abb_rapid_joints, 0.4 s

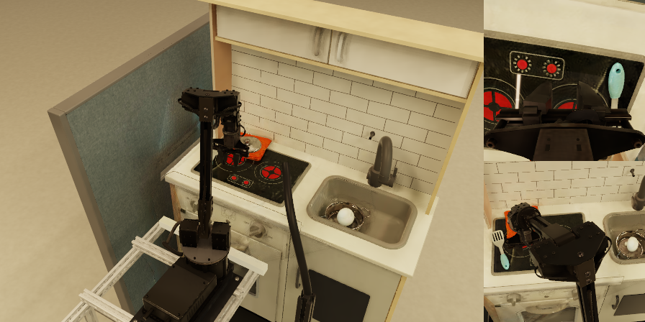R joints 24 19 17 2 51 12, 301 134 49, 1 0 -100, -18 98 0, 25. Camera -468 -369 809, 66 40 -64, 52 -85 0
MoveAbsJ [24.0,19.4,17.0,2.3,51.3,11.9], vmax, fine, tool0;
g_MoveTo 25.1;

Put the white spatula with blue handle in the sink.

MoveAbsJ [34.3,25.1,8.8,2.9,54.8,16.4], vmax, fine, tool0;
g_MoveTo 25.3;
